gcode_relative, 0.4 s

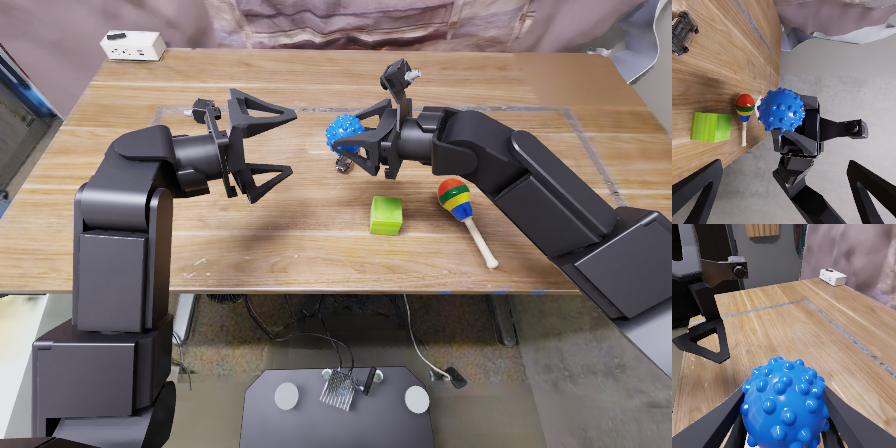R 561 -7 188, 38 88 -28, 92 -40 -1, 48. L 520 78 208, 36 -92 -17, 6 -16 99, 97. Base. Camera 218 21 513, 50 -3 -87, -2 -100 2

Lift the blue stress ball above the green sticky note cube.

T1 G91 G1 X-1.5 Y4.8 Z2.0 A0.6 B-0.5 C0.4 S3.6
T2 G91 G1 X0.0 Y0.0 Z0.0 A0.0 B0.0 C0.0 S98.4
